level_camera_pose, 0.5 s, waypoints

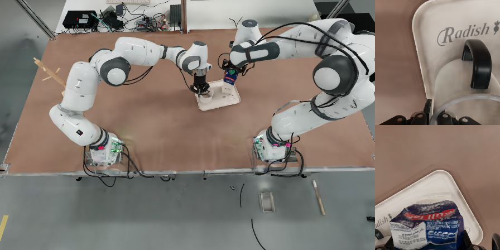R 268 889 703, -2 100 -2, 97 1 -26, 72. L 69 991 607, 4 94 -34, 99 0 14, 8. Camera 1061, -2 93 36, 100 2 0
R567722426498600498597501474072 L517748402504594466599500514008

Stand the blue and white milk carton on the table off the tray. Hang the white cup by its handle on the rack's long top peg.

R569718425500600500597500475031 L517742401505594466599500514000
